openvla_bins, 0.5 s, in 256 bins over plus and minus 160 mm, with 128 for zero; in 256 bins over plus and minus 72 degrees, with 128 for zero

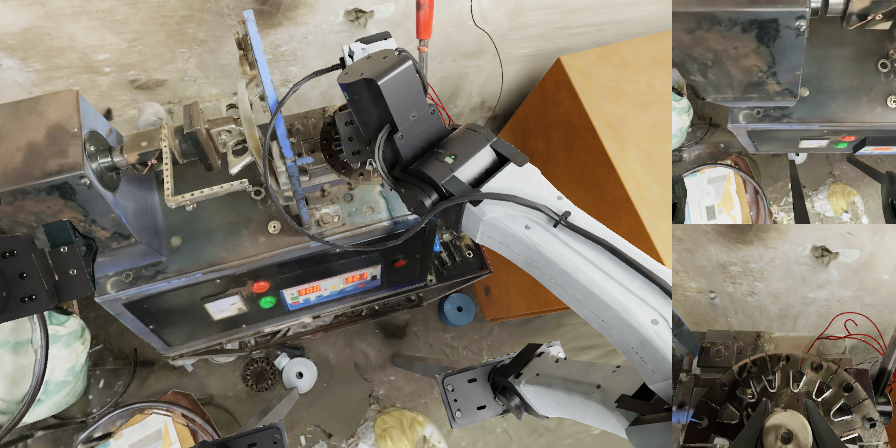R 41 -157 557, -17 -52 84, 96 -29 1, 16. L -296 36 406, -13 -17 98, 96 -26 9, 98. Camera 1015, 0 -29 -96

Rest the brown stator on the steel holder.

128 127 134 128 128 129 0 128 128 128 128 128 128 255
